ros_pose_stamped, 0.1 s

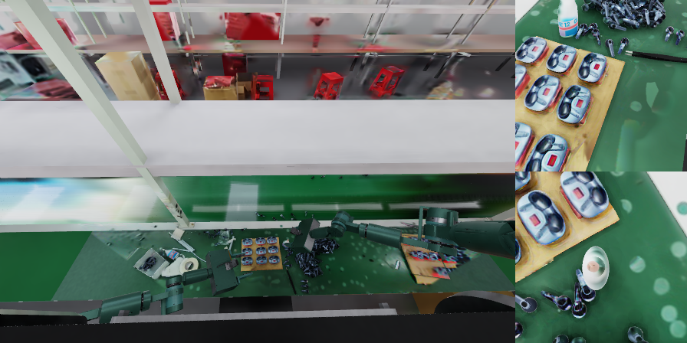R 379 -183 140, 24 43 -87, 87 -49 0, 80. L 247 43 184, 27 -81 -52, -93 -36 7, 80. Base. Camera 60 0 1050, 64 -2 -76, -2 -100 1
right_pose: {position: {x: 0.3792, y: -0.1828, z: 0.1396}, orientation: {x: -0.834, y: -0.489, z: -0.219, w: 0.129}}
right_gripper: {position: 0.0800}
left_pose: {position: {x: 0.2472, y: 0.0434, z: 0.1841}, orientation: {x: 0.731, y: -0.478, z: 0.384, w: 0.300}}
left_gripper: {position: 0.0800}
base: {forward: 0.0000, left: 0.0000, turn_left: 0.000}

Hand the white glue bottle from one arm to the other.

right_pose: {position: {x: 0.3791, y: -0.1829, z: 0.1396}, orientation: {x: -0.834, y: -0.489, z: -0.219, w: 0.129}}
left_pose: {position: {x: 0.2340, y: 0.0514, z: 0.1742}, orientation: {x: 0.700, y: -0.500, z: 0.391, w: 0.327}}
base: {forward: -0.0001, left: 0.0001, turn_left: 0.000}
